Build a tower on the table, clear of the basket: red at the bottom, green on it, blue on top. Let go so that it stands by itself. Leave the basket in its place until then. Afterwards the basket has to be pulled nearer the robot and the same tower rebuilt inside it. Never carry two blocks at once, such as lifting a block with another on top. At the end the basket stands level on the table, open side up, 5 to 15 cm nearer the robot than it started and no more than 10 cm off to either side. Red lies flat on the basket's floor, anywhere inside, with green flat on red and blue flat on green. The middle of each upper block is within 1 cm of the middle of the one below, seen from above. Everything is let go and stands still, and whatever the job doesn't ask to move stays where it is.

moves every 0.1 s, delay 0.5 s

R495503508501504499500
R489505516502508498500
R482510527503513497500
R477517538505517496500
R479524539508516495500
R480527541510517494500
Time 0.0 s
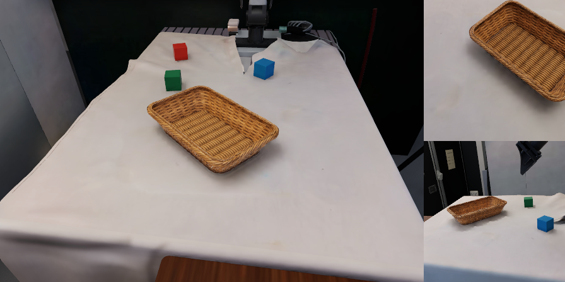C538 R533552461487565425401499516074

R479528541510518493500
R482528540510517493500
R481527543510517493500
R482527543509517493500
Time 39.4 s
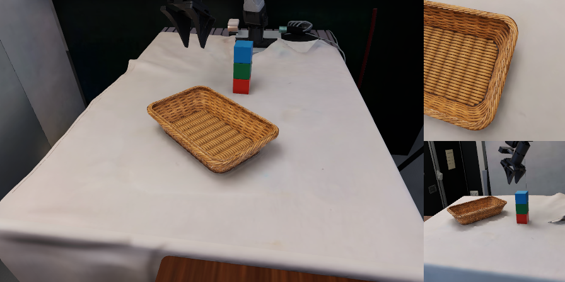C538 R490573445480583448421517558055

R472508479492511495500
R483513482493509495500
R494515483494507496500
R498516480494506496500
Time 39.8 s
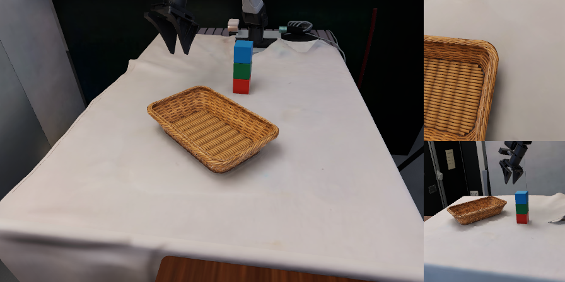C538 R481575441477582447427522565055

R500520482495506496500
R503523485497505496500
R504520489499504496500
R504516491499503497500
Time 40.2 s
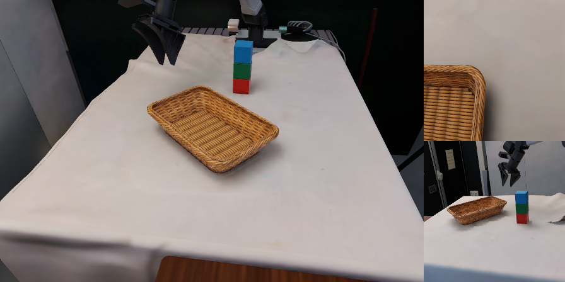C538 R472580436475580446436528571055

R502513492499503498500
R503513493
R504515493
R505517494
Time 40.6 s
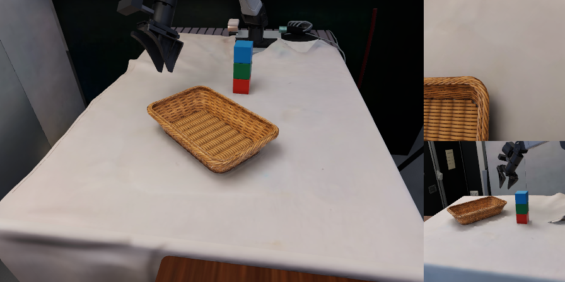C538 R472584431473578443440533573055

R504517494
R503515496
R502511497
R502509498
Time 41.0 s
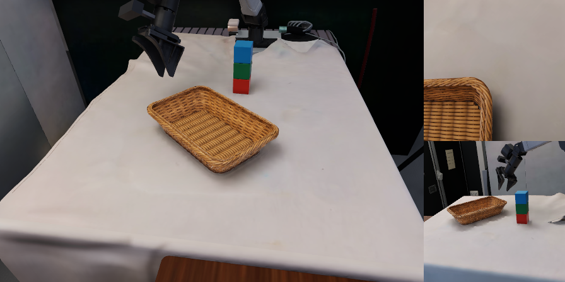C538 R472586429473577442441534573055

R502508498
R502509499
R502509499
R502508499
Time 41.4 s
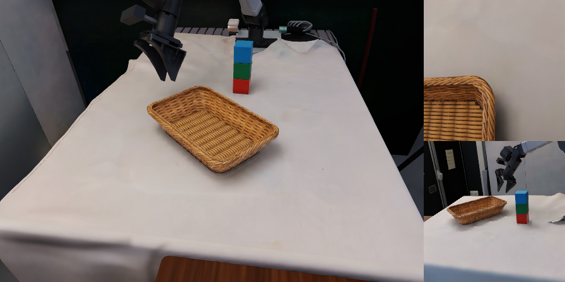C538 R473588428473577442441534573055

R502507500
R501504500
hold
hold
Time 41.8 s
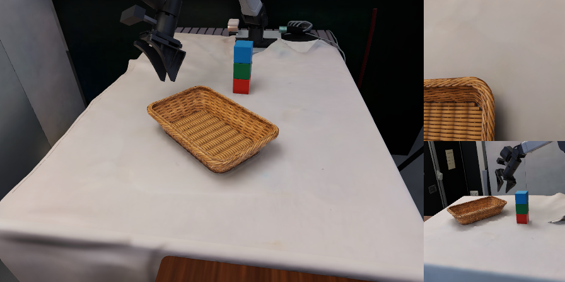C538 R473589428473577442442534574055

R499498500
R499498500
hold
R499498500
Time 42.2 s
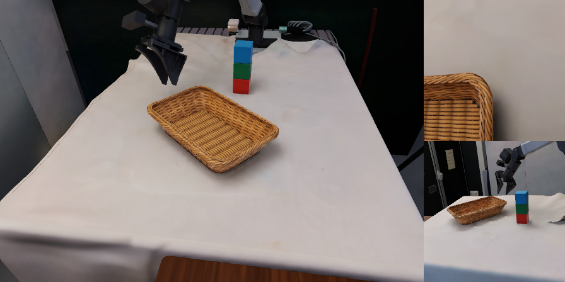C538 R474591428474578443443535574055

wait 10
R503503495
R506507490
R508514487
R510520486499499500500
R509523487
R507522491
R504518495
R505516496
R506515497
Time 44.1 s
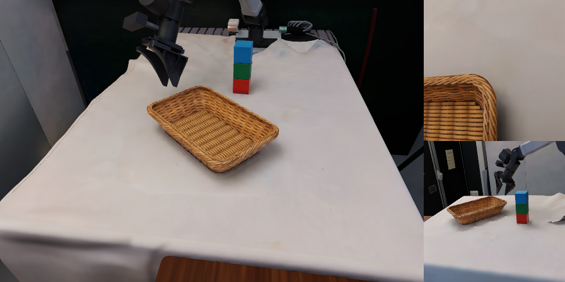C538 R475592426473578443442534574055

R507516496
R508518497
R507519497
R507519498
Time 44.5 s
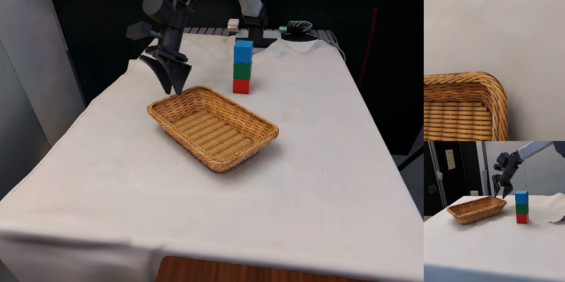C538 R476596423473577442441535573055

R506516499
R506513500
R505511501
R505511501
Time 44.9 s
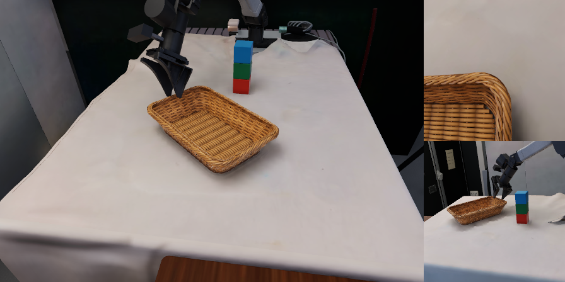C538 R477597422473576441441535573055

R504510502
R503507501
R502503501
R500500500
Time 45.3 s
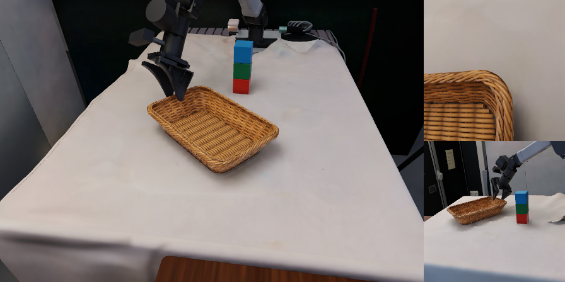C538 R477599421473576441441535573055

hold
R500498499
R500498499
R500498500
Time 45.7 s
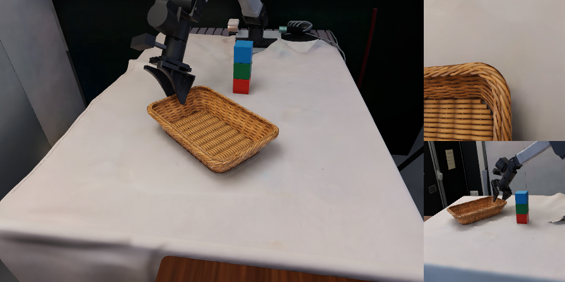C538 R478602421474577442442535573055

R499498500
R499498500
R500498500
R499498500
R499498500
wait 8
R499498500500500501460
R500498500500499501460
R500498500500499500465
R500498500500500500487
R500499500500500500494
R500498500500500500494
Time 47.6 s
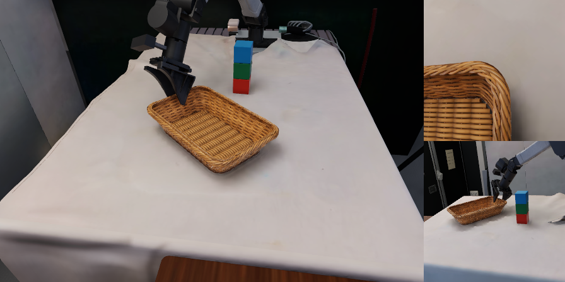C538 R479602421474578443442535574049

R500498500500500500494
R501495507
R503492514
R506491527
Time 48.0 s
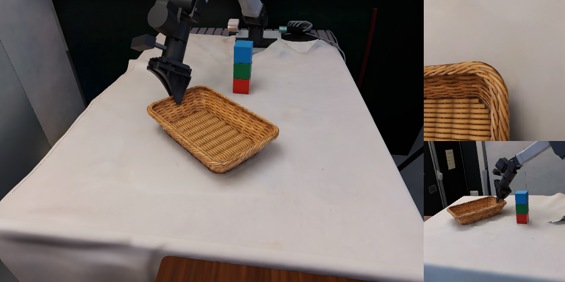C538 R478602421474578443442535574014

R509490538
R507489543
R504489542497499502490
R503489535496498502490
R504488529495498503490
